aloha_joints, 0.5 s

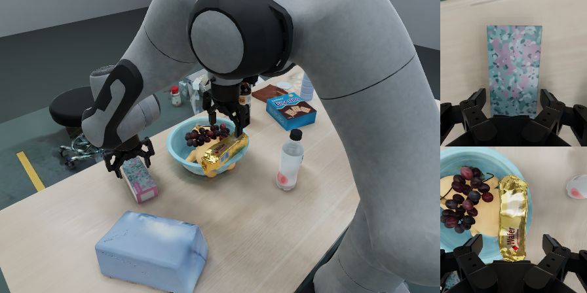R joints 23 27 25 -102 -14 125 89, 458 211 180, 0 -1 -100, -98 -18 0, 85. L joints 22 38 -5 -104 5 142 -24, 621 441 35, 0 -1 -100, -12 -99 1, 79. Camera -19 624 639, 59 -49 -64, -64 -77 0
[0.389, 0.669, -0.093, -1.813, 0.088, 2.478, -0.419, 0.93, 0.399, 0.467, 0.445, -1.780, -0.245, 2.187, 1.551, 1.00]

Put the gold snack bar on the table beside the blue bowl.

[0.425, 0.499, -0.094, -1.792, 0.055, 2.284, -0.360, 0.93, 0.435, 0.576, 0.397, -1.806, -0.296, 2.326, 1.614, 1.00]
